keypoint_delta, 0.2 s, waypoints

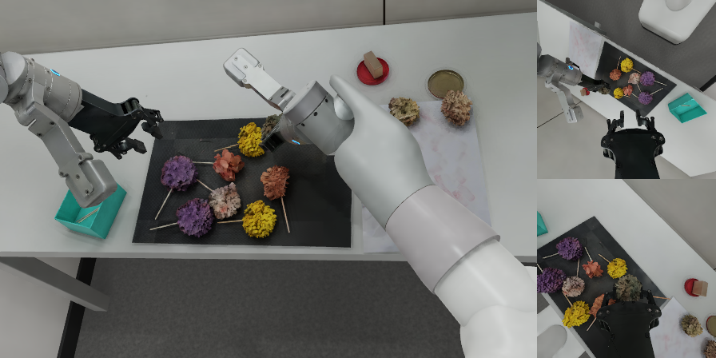R -135 758 484, -37 79 48, 69 -11 72, 46. L -300 591 387, 33 93 16, -84 37 -40, 27. Camera 853, -17 88 45, 98 19 0

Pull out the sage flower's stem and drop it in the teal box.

R491500469540489550470490487 L518472501493501508507498494
